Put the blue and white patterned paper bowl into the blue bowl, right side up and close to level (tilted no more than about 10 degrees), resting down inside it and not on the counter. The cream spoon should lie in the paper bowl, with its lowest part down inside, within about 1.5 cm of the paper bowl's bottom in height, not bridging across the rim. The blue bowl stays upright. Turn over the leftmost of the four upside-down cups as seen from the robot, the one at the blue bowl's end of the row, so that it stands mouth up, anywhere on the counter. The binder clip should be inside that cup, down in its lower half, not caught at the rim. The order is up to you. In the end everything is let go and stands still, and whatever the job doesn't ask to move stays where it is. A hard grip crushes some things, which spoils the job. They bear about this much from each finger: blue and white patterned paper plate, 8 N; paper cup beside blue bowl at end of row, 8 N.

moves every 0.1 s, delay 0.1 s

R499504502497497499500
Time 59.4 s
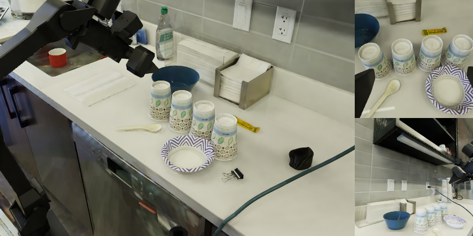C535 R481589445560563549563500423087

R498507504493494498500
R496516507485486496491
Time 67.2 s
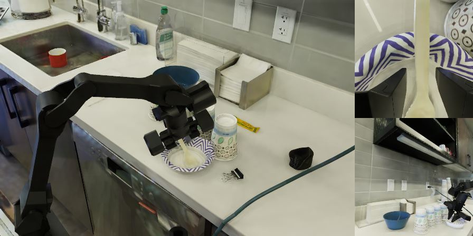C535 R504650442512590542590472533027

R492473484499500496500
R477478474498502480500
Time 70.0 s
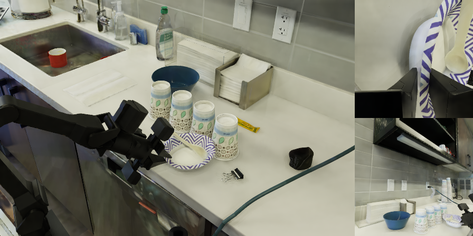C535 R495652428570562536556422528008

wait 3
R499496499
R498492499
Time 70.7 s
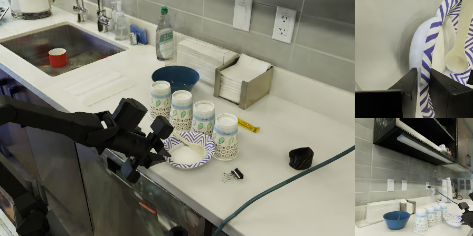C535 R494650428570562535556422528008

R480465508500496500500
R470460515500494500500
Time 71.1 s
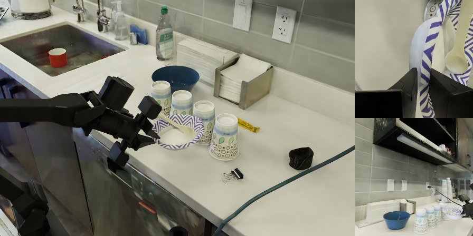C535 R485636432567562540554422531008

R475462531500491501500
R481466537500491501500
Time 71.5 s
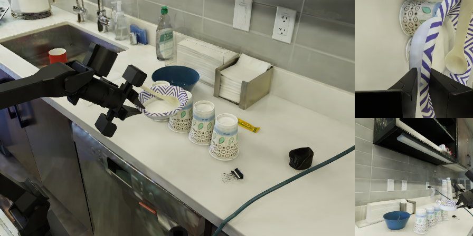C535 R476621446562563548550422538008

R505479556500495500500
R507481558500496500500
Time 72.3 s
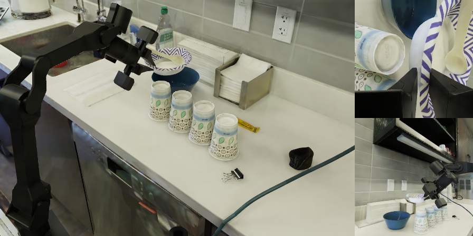C535 R482614494557562553546422542008

R511525553
R510527552
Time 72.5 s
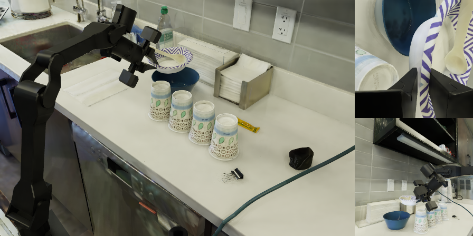C535 R484618502557563554546422543008

R508524544
R507519537
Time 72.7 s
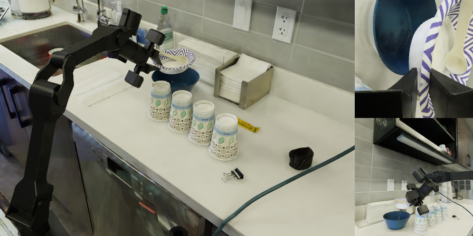C535 R486624512557563554545422543008

R504512524
R503508515
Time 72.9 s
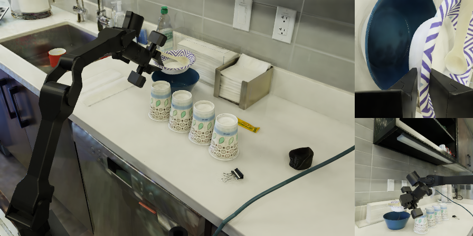C535 R487628519556563554545422543008

R502504506
R500501502
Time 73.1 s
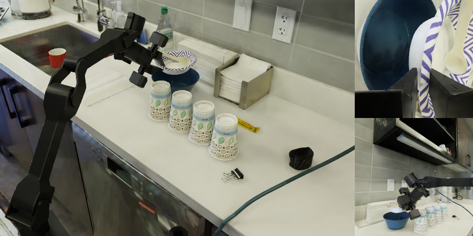C535 R488629521557563554545422543008

hold
hold
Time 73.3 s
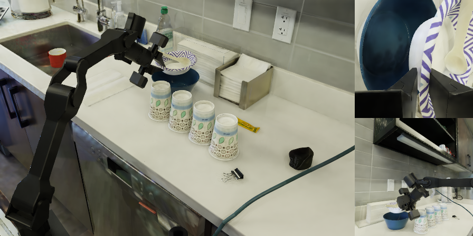C535 R488629521557563553546422543008

hold
R500503500
R500505500500500501500
R500512500499500502500
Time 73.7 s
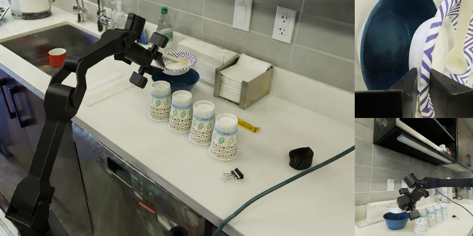C535 R488630521557563553546422543008

R500516500498500503500
R499520500496500504500
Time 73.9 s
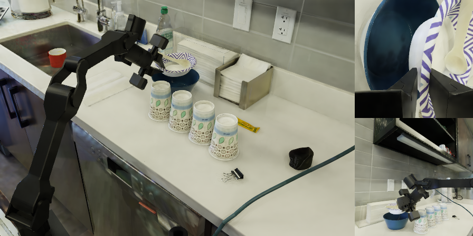C535 R488632521556564553547423544008

R499519501496500504500
R499514501498500503500
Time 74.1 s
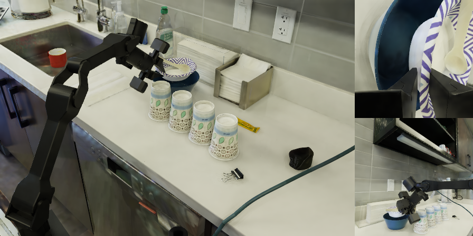C535 R488636521554567551549426546008

R500509500
R500505500499500501521
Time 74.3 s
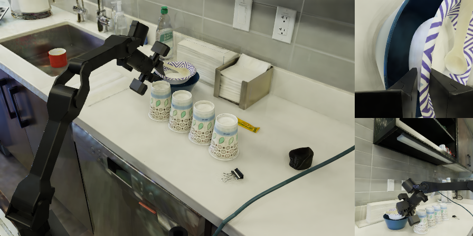C535 R487639521553568550550427547008

R500502500499500500521
R500499500500500500510
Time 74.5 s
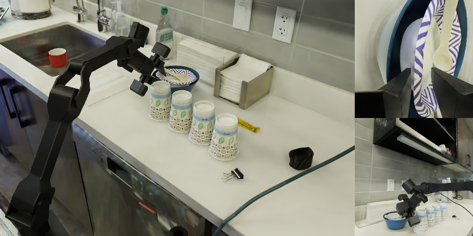C535 R487639521553569550550427547025

hold
hold
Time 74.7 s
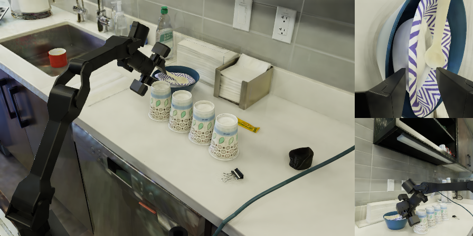C535 R488639521553569550550427547028

hold
hold
R497498498
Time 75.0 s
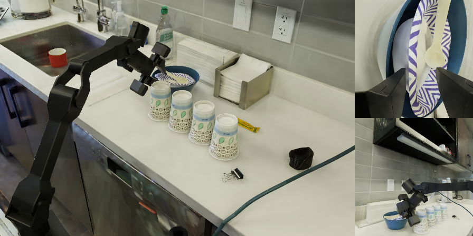C535 R488639521553569550550427547028

R495497496
R491494491501500499500
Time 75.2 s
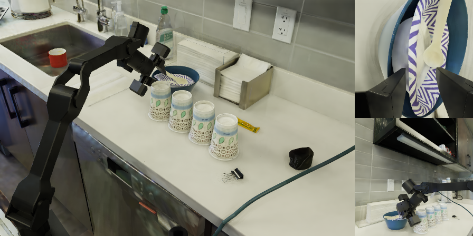C535 R487639520552569550551428547028

R487490487
R489492489
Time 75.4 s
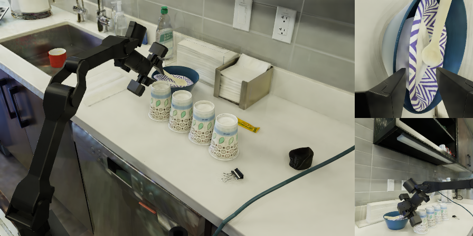C535 R485638518553568550550427547028

R492494493
R496502497
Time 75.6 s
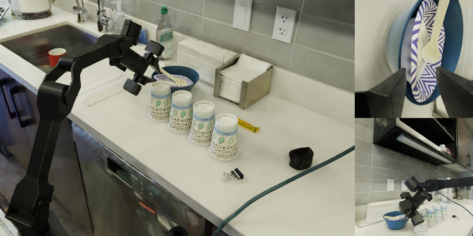C535 R482636517553568551550427546028

R500506499
R501513500
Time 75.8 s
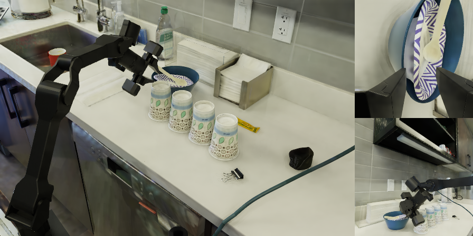C535 R482636516553568551550427546028

R501518501
R502520502
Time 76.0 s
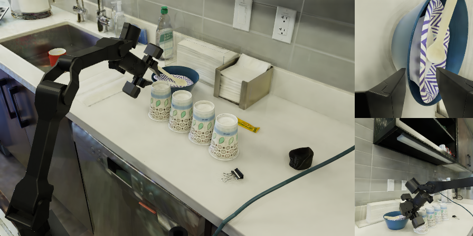C535 R482639516553568551550427546028

R503516503
R503514503
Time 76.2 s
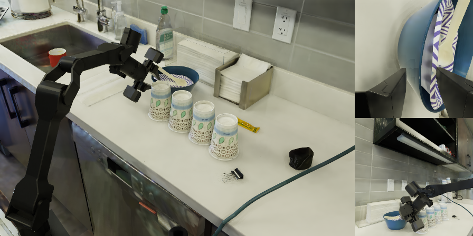C535 R482643517553568551550426546028

R503513502
R502509501
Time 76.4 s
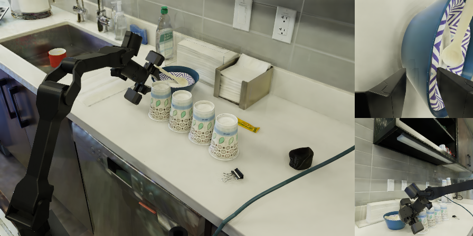C535 R483645517553568551550426546028

R501507501
R501503501
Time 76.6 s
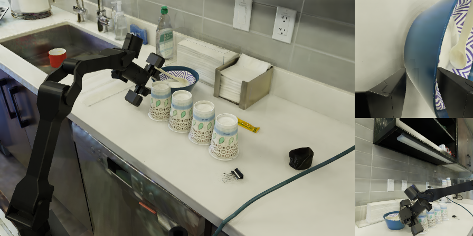C535 R483647517553568551550426546028

R500502501
hold
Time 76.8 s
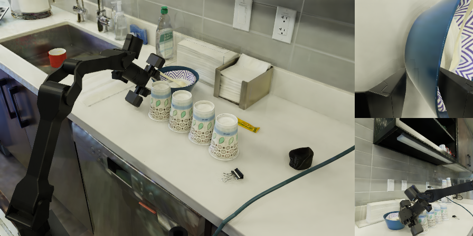C535 R483647517553568551550426546028

hold
hold
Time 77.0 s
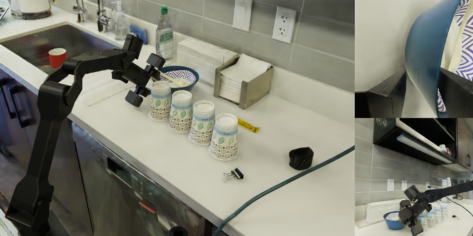C535 R483647517553568551550426546028

R500497499
R499494499
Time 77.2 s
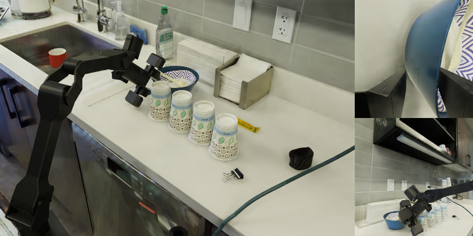C535 R483647517553568551550426546028

R498487497
R498479497
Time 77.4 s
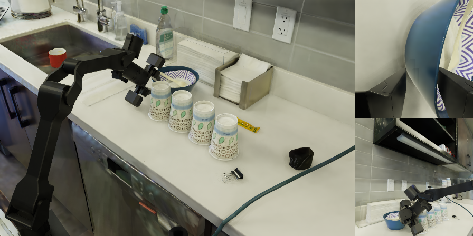C535 R483646517553568550550427546028

R495476493
R491476490
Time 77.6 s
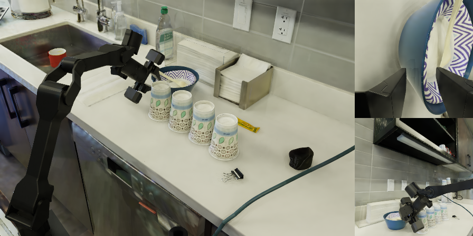C535 R483642516553568550550427546028

R490481490
R492487492
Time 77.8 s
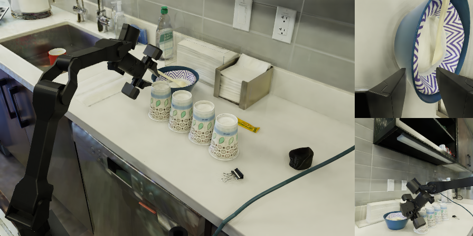C535 R481637514553568551550426546028

R496495496
R499498498
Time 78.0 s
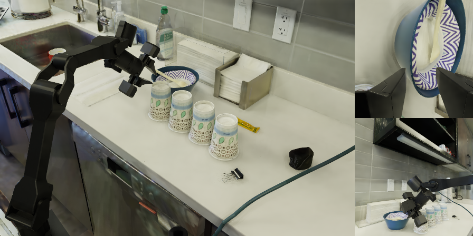C535 R479635513553568551550426546028

hold
hold
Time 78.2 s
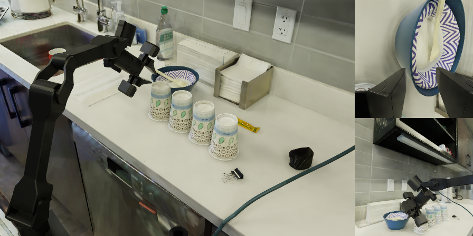C535 R479635513553568551550427546028

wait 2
R498498495500499499500
R496496490
R493491478499498496510
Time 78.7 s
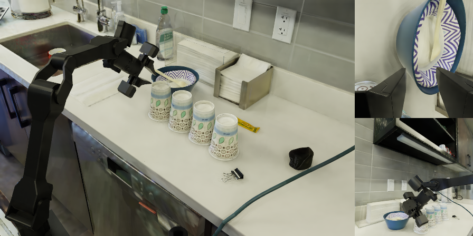C535 R479635512553568551549426546028

R489487469498497495510
R488487462496492488516
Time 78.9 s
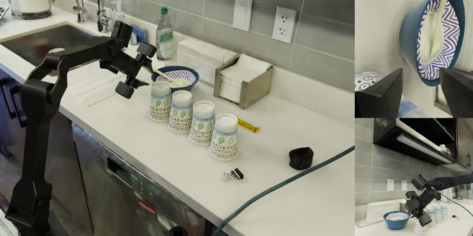C535 R477632507554567551546426548037

R489488459494487482510
R493499467488481470517
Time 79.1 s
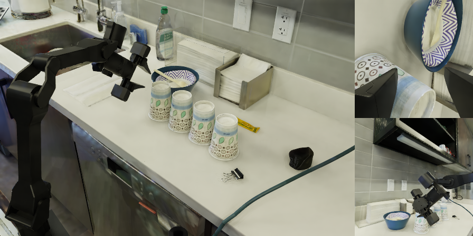C535 R474630499556563553536423553048

R498506476485477462510
R501511481481477457521
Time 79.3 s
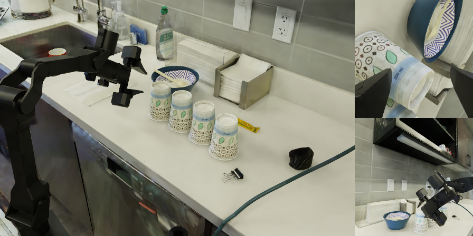C535 R473629492561555557511423563059

R502510482480479455513
R505507485478483455507
